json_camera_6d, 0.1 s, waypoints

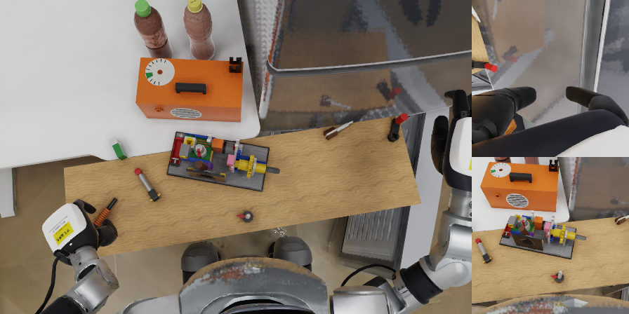R 374 -86 643, 1 -66 75, -4 -75 -65, 36, tips -19 96 190, -19 147 197, -18 100 111, -38 101 108, -57 106 101. L -323 142 855, 14 -11 98, -76 -65 4, 31, tips 10 99 190, 12 145 196, 12 102 112, 31 108 109, 49 113 101. Camera 891, 0 -21 -98
{"right": {"position": [0.374, -0.086, 0.643], "rotation": [-0.999, 0.029, 0.033, -0.044, -0.754, -0.655], "gripper": 0.036, "thumb": [-0.019, 0.096, 0.190], "index": [-0.019, 0.147, 0.197], "middle": [-0.018, 0.100, 0.111], "ring": [-0.038, 0.101, 0.108], "little": [-0.057, 0.106, 0.101]}, "left": {"position": [-0.323, 0.142, 0.855], "rotation": [-0.633, 0.753, 0.180, -0.761, -0.648, 0.036], "gripper": 0.031, "thumb": [0.010, 0.099, 0.190], "index": [0.012, 0.145, 0.196], "middle": [0.012, 0.102, 0.112], "ring": [0.031, 0.108, 0.109], "little": [0.049, 0.113, 0.101]}}

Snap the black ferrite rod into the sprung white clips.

{"right": {"position": [0.374, -0.086, 0.644], "rotation": [-0.999, 0.030, 0.030, -0.043, -0.760, -0.648], "gripper": 0.039, "thumb": [-0.019, 0.097, 0.190], "index": [-0.019, 0.147, 0.197], "middle": [-0.018, 0.100, 0.111], "ring": [-0.038, 0.101, 0.107], "little": [-0.057, 0.106, 0.101]}, "left": {"position": [-0.321, 0.141, 0.863], "rotation": [-0.634, 0.749, 0.190, -0.759, -0.650, 0.029], "gripper": 0.037, "thumb": [0.010, 0.099, 0.190], "index": [0.012, 0.145, 0.196], "middle": [0.012, 0.102, 0.112], "ring": [0.031, 0.108, 0.109], "little": [0.049, 0.113, 0.101]}}
